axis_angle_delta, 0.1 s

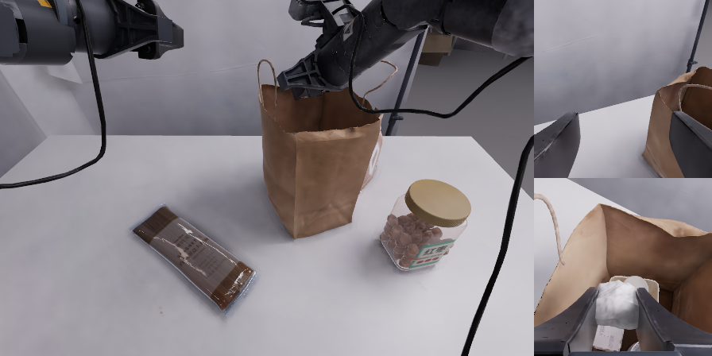R 433 -49 295, 62 39 -68, 52 -85 -1, 25. L 373 157 394, 87 -34 -35, -36 -93 1, 61. Camera 10 0 479, 74 3 -67, 3 -100 -2

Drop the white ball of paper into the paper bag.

right position: 0.4 -0.4 -1.9; rotation: 0.31 -0.78 -0.55 1.6; gripper: 1.4
left position: 0.0 0.0 0.0; rotation: 0.63 0.77 0.00 0.1; gripper: 6.2
